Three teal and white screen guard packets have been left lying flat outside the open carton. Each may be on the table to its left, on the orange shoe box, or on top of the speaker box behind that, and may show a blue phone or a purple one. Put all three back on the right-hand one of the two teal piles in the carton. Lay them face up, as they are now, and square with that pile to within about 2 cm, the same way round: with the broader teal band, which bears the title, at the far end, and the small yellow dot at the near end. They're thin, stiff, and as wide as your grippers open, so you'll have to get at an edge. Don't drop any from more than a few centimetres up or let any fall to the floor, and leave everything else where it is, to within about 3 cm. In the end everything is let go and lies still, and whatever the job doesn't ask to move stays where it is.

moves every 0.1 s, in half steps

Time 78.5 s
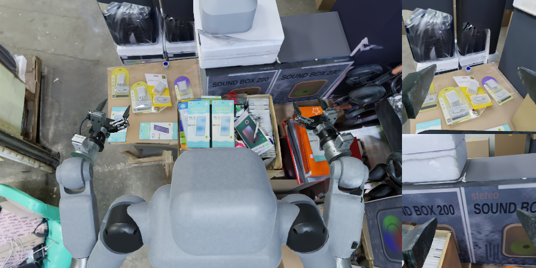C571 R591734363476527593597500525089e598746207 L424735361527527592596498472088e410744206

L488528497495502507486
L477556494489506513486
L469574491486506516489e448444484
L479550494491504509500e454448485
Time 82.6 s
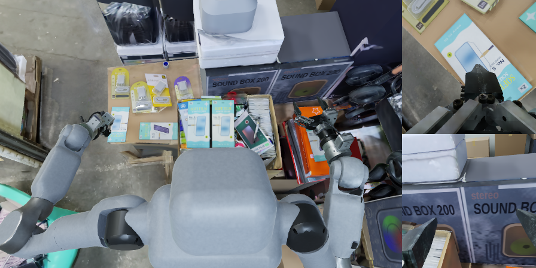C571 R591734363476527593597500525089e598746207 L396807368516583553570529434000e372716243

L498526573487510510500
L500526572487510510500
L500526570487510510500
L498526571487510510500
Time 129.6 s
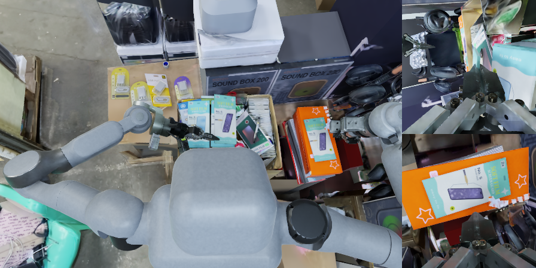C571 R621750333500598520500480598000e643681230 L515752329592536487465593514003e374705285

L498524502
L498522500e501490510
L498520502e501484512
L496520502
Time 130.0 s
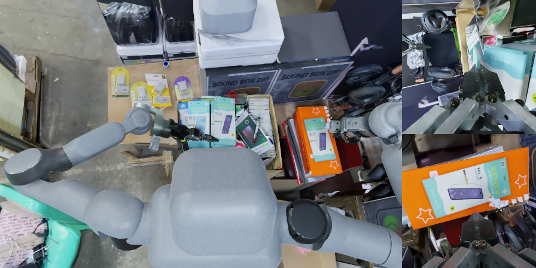C571 R621750333500598520500480598000e643681230 L515755329592536487465593514003e374704286

L496518504
L498514502
L496516500498500500516
L496516500498500500516e501482512
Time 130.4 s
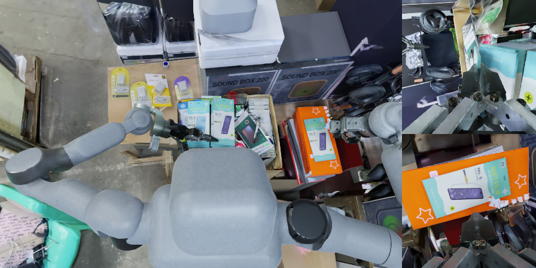C571 R621750333500598520500480598000e643681230 L514758329592536487466593514009e374704287

L496512500498500502513e501482512
L498506502500500502505
hold
hold
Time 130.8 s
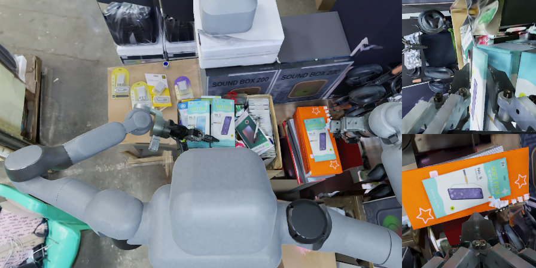C571 R621750333500598520500480598000e643681230 L514758329592537487465593514018e374702288

hold
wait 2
R498518522500496500500 L482502502498492500500
R499538546500490500500 L466500502498486500500
R498550555500488500500 L457498497500484500500
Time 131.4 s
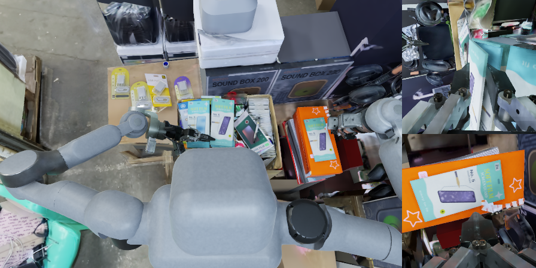C571 R621753338499598521496479598000e644681234 L510759331593537492464593511018e372700284

R499530530498494500500 L479498492500492500500
R497530528498494500500 L481492496498492498500
R499540546500490500500 L474484503499486494500e486474463
R498550553498488500500 L466482506501482492500
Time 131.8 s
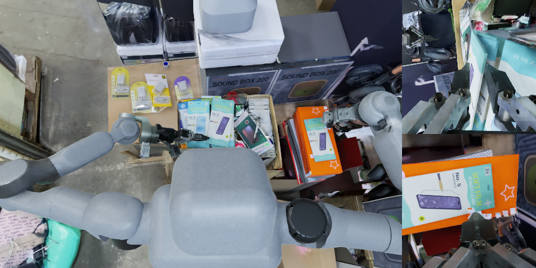C571 R621760346498598521490479597000e646681243 L505757332594535501465593508018e369697276

R499532530498494500500 L482490498500490496500
R499530530500494500500 L486480504499490494500
R499540546500490500500 L481468510501484488500
R498550555498488500500 L474462515500480484500
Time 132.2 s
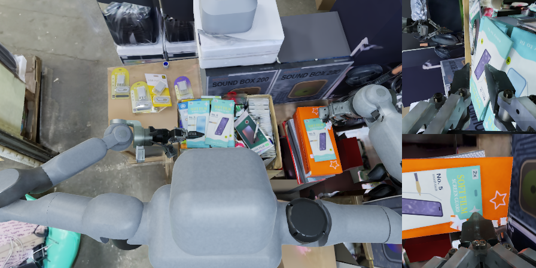C571 R620768356497598520483479596000e646682253 L499751334595527513472596505018e367693268

R500532532498494500500 L487478506499488490500
R501532530498494500500 L483480510500488496500
R499540544500490500500 L474468519499480494500
R498550553500488500500 L466462524497476494500
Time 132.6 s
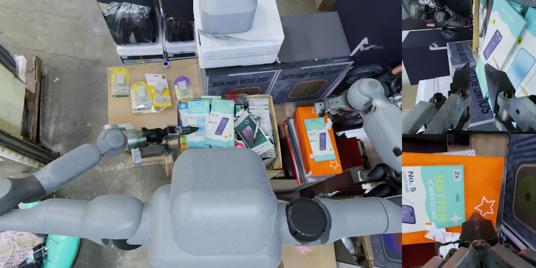C571 R620775365495598520476479595000e646684262 L494746338594523525476597501018e366689260

R501550528500494500500 L465460528496476496512
R504548504e498490520 L462460534496474498512
R503542492e499488512 L464460534498478498508
R504526498 L465462532498478500510
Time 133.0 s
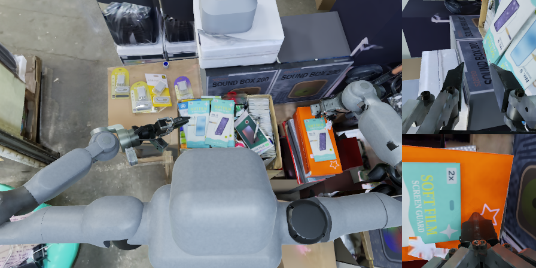C571 R620784367495598520475480595000e645683267 L487739345589522539478597494029e365685252

R500520502 L462462536498476500508
R500518502 L467462530498478500506
R502514498 L482476516498488500500
R501510494 L487478511500490500508
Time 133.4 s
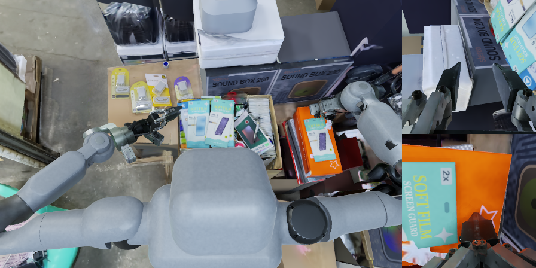C571 R620786368495598521475478594000e645683268 L480733352582523553479597489038e366682245

R501510494 L482480516498488500508
R501510494 L484480516498490500505
R501508492 L487484513500492500500
R501508492 L491486509500492500500
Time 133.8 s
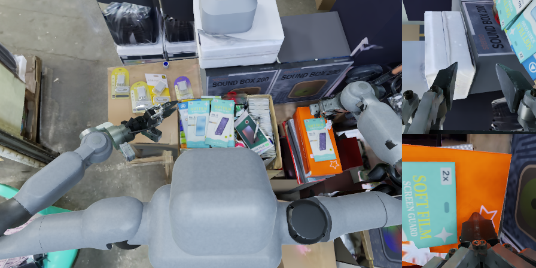C571 R620786368495598521475479594000e645683268 L476730355578524558480597486044e366681242

R501508492 L493488507500494500500
R501508492 L492488505500496498500
R501508492 L491490507500494500500
R501508492 L491490509500494500500
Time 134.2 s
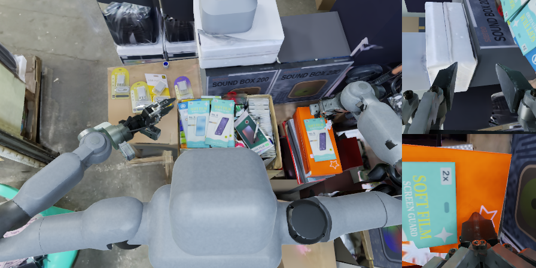C571 R620786368495598521475479594000e645683268 L474728356575524561481597485044e366680241

R501508492 L496490504
R501508492 L498496502
R501508492
R501508492
R501508492
R501508492
R501508492
R501508492
R501508492
R501508492
R501508492
R501508492
R501508492
R501508492
R503508473
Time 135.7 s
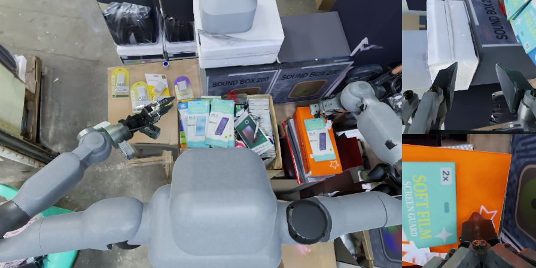C571 R620786368495598521475478594000e645683267 L474727357575524562481597485044e366680241

R507506455
R511506440
R513506436
R513508436
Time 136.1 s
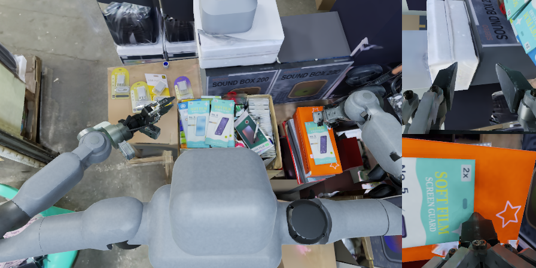C571 R622785359495598521475478594000e646683258 L474727357575524562481597485044e366680241

R511508436
R511508436
R511508434
R509508435
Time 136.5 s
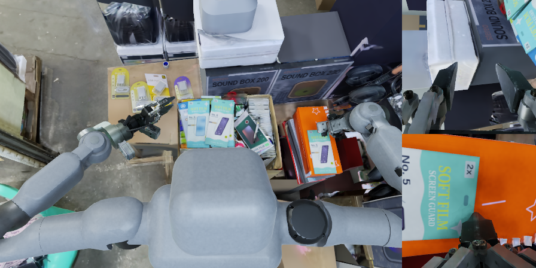C571 R625785349495597522475478594000e646683248 L474727357575524562481597485044e366680241

R507508435
R504508449
R502508466
R501478476498498500514
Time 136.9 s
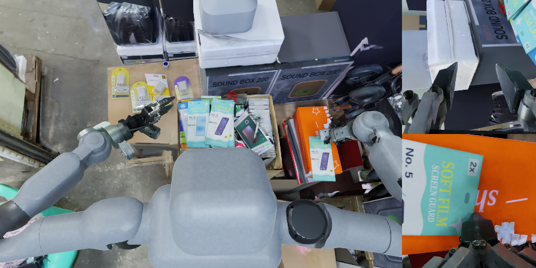C571 R626785341495598521475479594001e645683239 L474727357575524562481597485044e366680241

R502448478500498502505
R505450471519500508506e477518400
R509472455533498510500e455520354
R510494428534500512507
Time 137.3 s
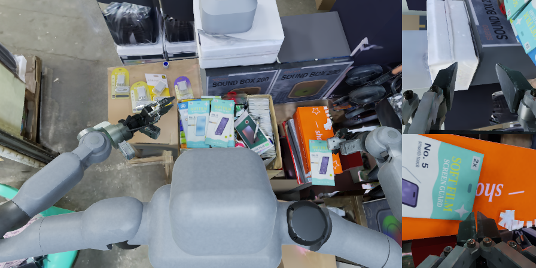C571 R627778336491594532474467591005e641685223 L474727357575524562481597485044e366680241

R508494427534500512506
R510496424534500512510
R512496424534500514507
R512496424534500514510
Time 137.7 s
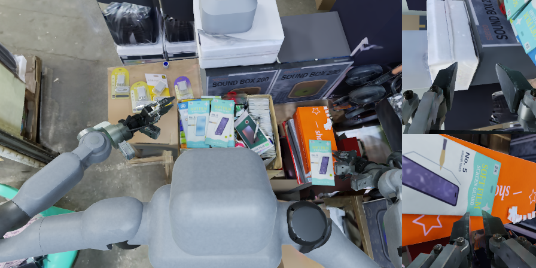C571 R629775321480580557475440576017e622688194 L474727357575524562481597485044e366680241

R516498426534502514507
R516498428534502514510e414522433
R518496432536504514507e451464461
R518500426532502513510
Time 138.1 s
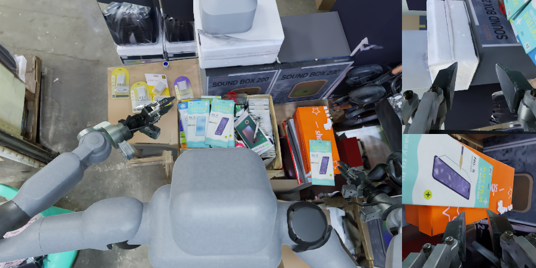C571 R631773309473559576480419555028e608689182 L474727357575524562481597485044e366680241

R514508414530500513507
R517508422528500513510e502470500
R515510434521502512507e506488503
R512508448515500508500
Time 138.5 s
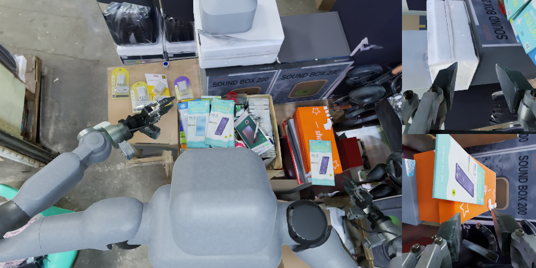C571 R633772295468540586486409538038e608683182 L474727357575524562481597485044e366680241

R507506471509500505500
R508502481508502503506e522484516
R504498479513500505505e531474523
R501508472507498505500
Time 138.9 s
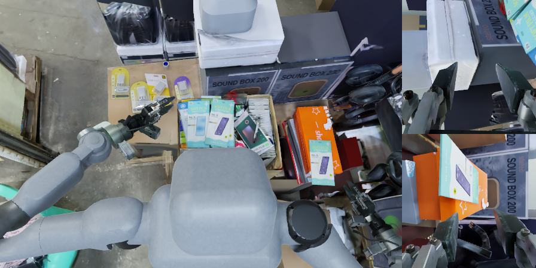C571 R634772291467532589489405530043e612682184 L474727357575524562481597485044e366680241

R504508477504500504500
R504502483506500503500e527482521
R502500486508500503500e536476530
R498508480504498504500
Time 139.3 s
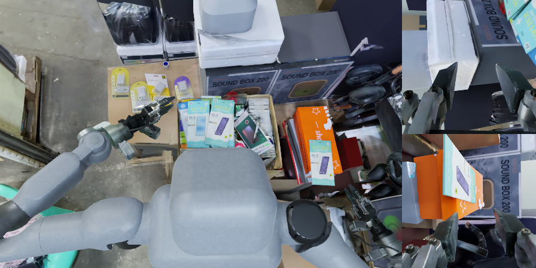C571 R635772288466526590490404525043e616680188 L474727357575524562481597485044e366680241

R502504480504500504500
R503502490e511496509
Re511492511
hold
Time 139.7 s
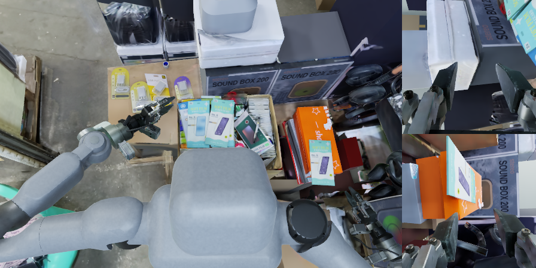C571 R635772286466525591491403523043e618680189 L474727357575524562481597485044e366680241

hold
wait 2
L509512491498506514500
L520524484495514527500
L530518481495518529492
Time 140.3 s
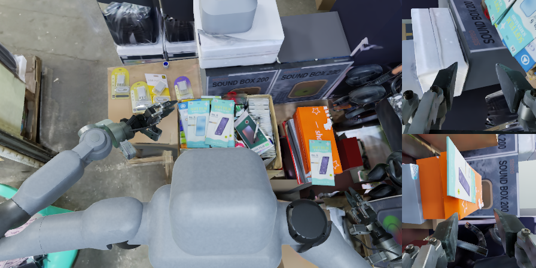C571 R635772286466525591492403523043e618680189 L476732355574536556468593483043e366681243

L530518483495518531492
L530518483497518530489
L530518481497518528493
L528520481495518529492
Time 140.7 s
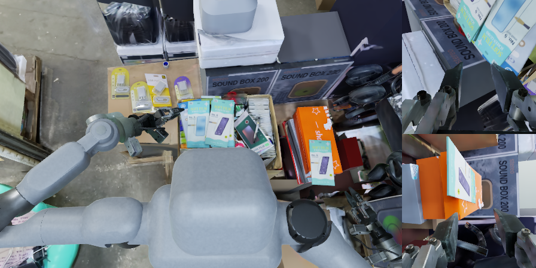C571 R635772286466525591492403523043e618680189 L481738350570555545445582484032e365684252

L528520483495520531494
L530520483497520530492
L528520483497518530494
L528520483495518529492
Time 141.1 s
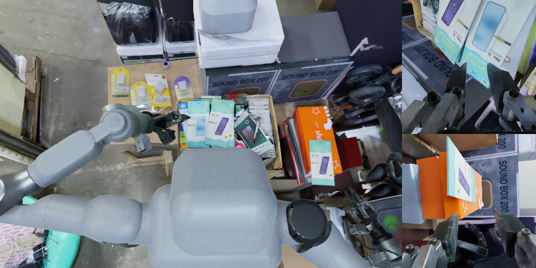C571 R635772286466525591492403523043e618680189 L486743346561572533426566490023e367688269

L530520483495518529495
L527522487497518530492e532524603
L527522487495518531494e540524606
L528524485493518529492
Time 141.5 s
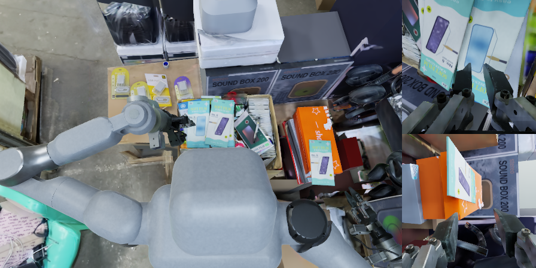C571 R635772286466525591492403523043e618680189 L491749342546586523412547499014e374692290

L526524485495518529495
L526524485495516529495
L526526483495516531500
L525528485495518531492
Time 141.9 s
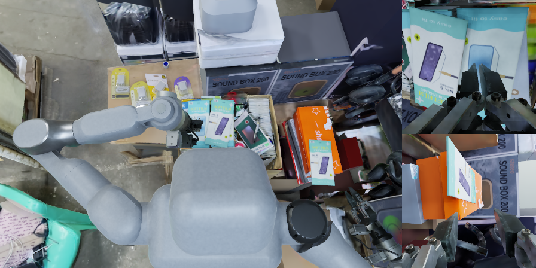C571 R635772286466525591492403523043e618680189 L496754338527595515404526509004e386690310

L523530485493518529495e578448584
L513532494496508517500e548446547
L503530506501500506500
L500530502
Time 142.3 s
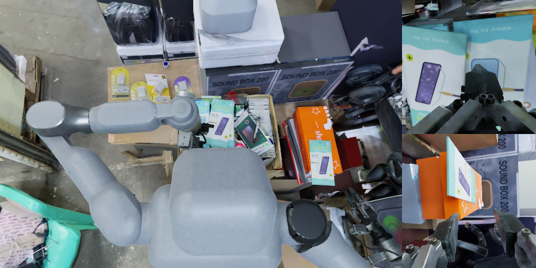C571 R635772286466525591492403523043e618680189 L498760337518598511402517514000e395684319

L504524500e507478505
L504518498e507466505
L498514504
L500516502
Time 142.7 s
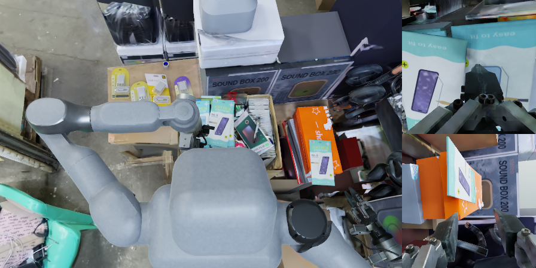C571 R635772286466525591492403523043e618680189 L498764336518598511402517514000e396681320

L500510502e504480504
L502512500e506474503
L500512504
L500512502
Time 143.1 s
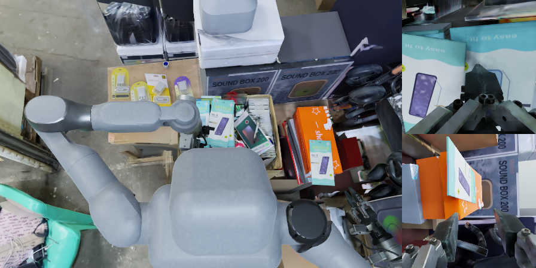C571 R635772286466525591492403523043e618680189 L499765336519598511403517515000e396678320

L500508502
L500508502e504492502
L500508502e504492502
L500506502
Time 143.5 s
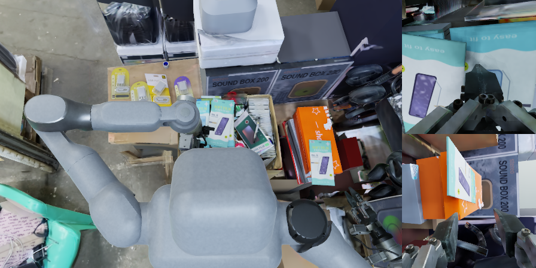C571 R635772286466525591492403523043e618680189 L499765336519598511403517515000e396677320

L500506502
L500506502
L500506502
L500506502
L500506502
L500506502
L500506502
L500506502
L500506502
L500502502
L500498502
L502498502
L504500502
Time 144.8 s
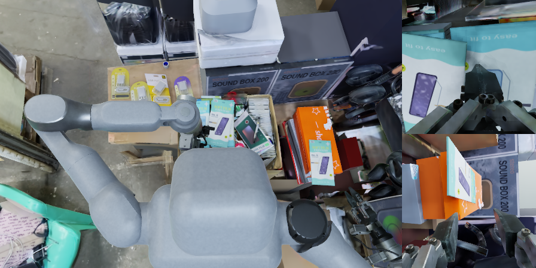C571 R635772286466525591492403523043e618680189 L499765336518598511402517514000e397676321

L510502501e513480509
L514502498e517476512
L514502498
L514502500
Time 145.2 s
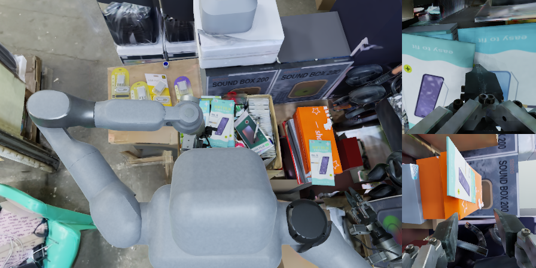C571 R635772286466525591492403523043e618680189 L501765336518598511402517514000e399673322

L510500501
L504500502
hold
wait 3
L510502499
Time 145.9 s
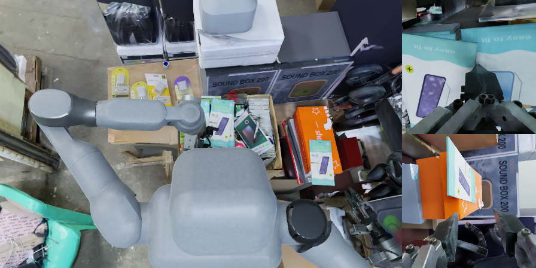C571 R635772286466525591492403523043e618680189 L502765336518598511402517514000e400673323

L518502498
L514502498
L510500499
L512500499
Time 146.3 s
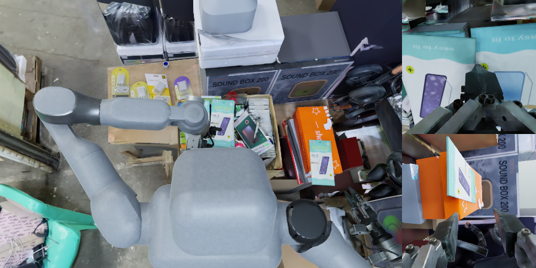C571 R635772286466525591492403523043e618680189 L505765336518598511402517514000e403673325

L514502496e517486510
L514502496e517484508
L510500499
L506500499
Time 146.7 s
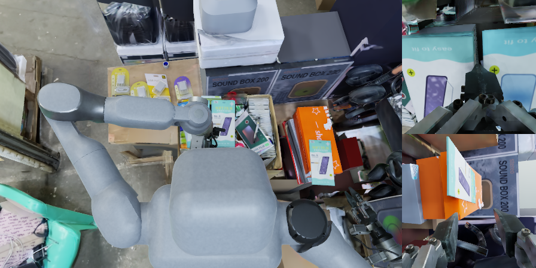C571 R635772286466525591492403523043e618680189 L507765335518598511402517514000e406671326

hold
hold
hold
R488520499506504501500 L494472503
R476540499510508503500 L488442503502500498500
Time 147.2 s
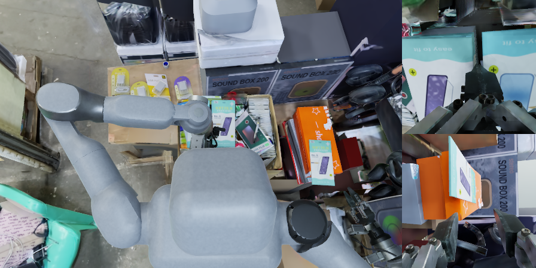C571 R635773286467523591491403522043e617681189 L507764334518598510402517514000e406670326

R480532498506506503500 L491452509
R482532498509508505500e498536500 L485470510504492485514
R476542499513510505500e492556497 L475474511503486473507
R468538524507506505494 L470472515505484469508
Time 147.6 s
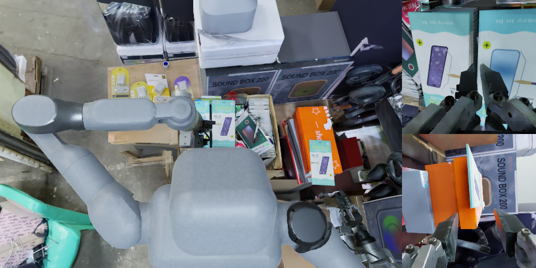C571 R630781285471516594495401515043e616690188 L504755338528595515404527508008e394669317

R478516555502502502494 L469474512505484471500
R481500565502500500485 L467474512505484471506
R480498559504500500488 L469472514507484469505
R486498534502498500465 L469474514507484469508
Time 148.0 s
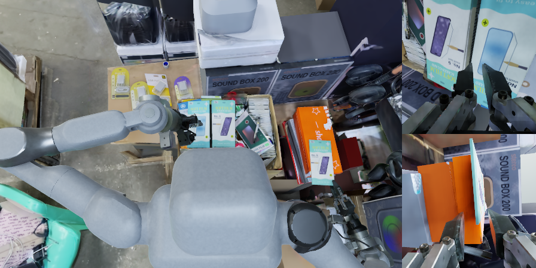C571 R627784295473515595496401515029e616695188 L497749343546585524412548499013e377676297

R492498517502498502471e513498511 L469476512505484469506
R498500504500500500482e511494509 L467474512505484469508
R496506498 L467474514505484469505
R496508496 L467476514505482469508
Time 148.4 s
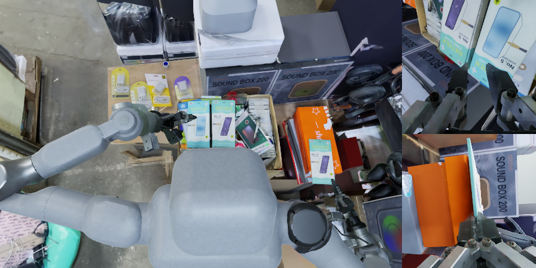C571 R626782298473513595496401513004e617695190 L490742347563569535429570491022e367682272

R498508496 L465478514505482471506
R498506496 L467478512503484472508
R498506496 L467478514503484470505
R498504498 L466478518505482469508
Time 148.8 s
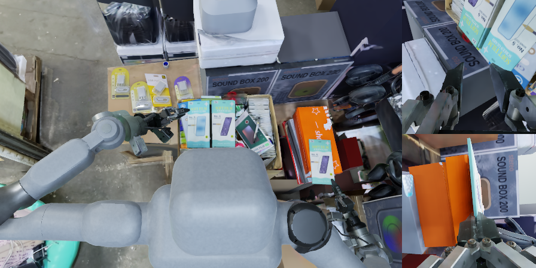C571 R626783298473514595496401513004e617695190 L484735351572552546448585486031e365684254

R498504498 L464480518505482471506
L468482516503484473508
L469488514502486478506
L475492511502488484500
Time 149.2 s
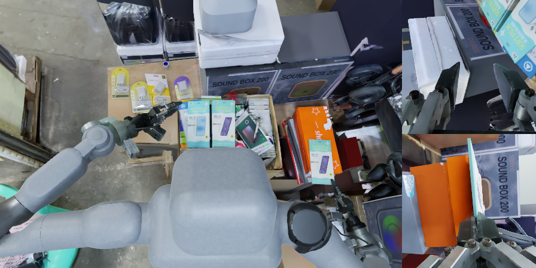C571 R626783298473514595496401514005e617695190 L478730355575536556467593485039e366684244

L487498506501494492500
L490498503499496492505
L488494503501494490500
Re507496507 L486496504501494490500
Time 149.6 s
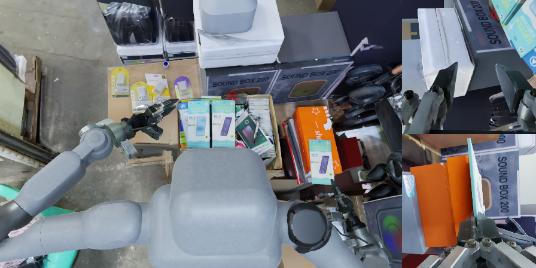C571 R626783298473514595496401514005e617695190 L476728356575531559473595485044e366684241

Re509496507 L488498503501496492500
L489498505501494492500
L489496505501494492500
L492500501499496494500
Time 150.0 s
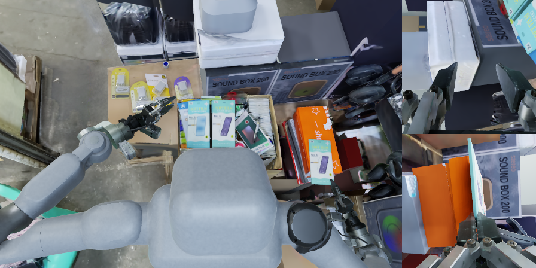C571 R626783297473515595496401514005e618694190 L474727357575525562480597485045e366684239

L494504501e500490500
L498504498e500490502
hold
hold
